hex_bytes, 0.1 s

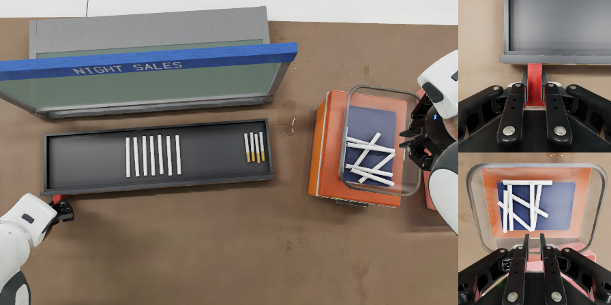R 336 615 118, 1 100 0, 14 0 99, 18. L -383 833 2, -3 94 34, 100 0 9, 18. Camera 877, 2 99 15, 100 -2 0

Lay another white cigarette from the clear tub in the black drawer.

800800800800800800C9E800800800800800800FFF
